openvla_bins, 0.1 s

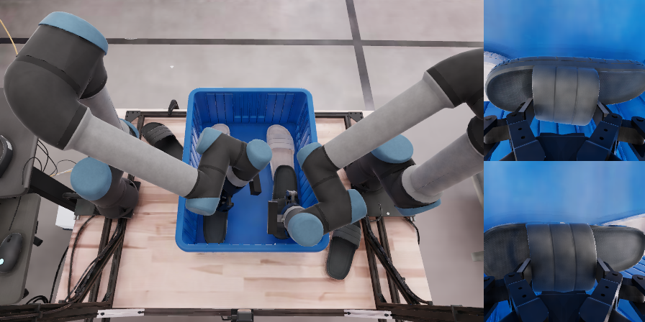R 152 162 968, 1 0 100, 4 -100 0, 72. L -84 123 986, -46 51 73, 11 85 -52, 67. Camera 1049, 0 -41 -91

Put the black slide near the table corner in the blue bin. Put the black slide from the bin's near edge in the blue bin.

128 128 127 128 127 128 127 128 128 128 128 128 128 128
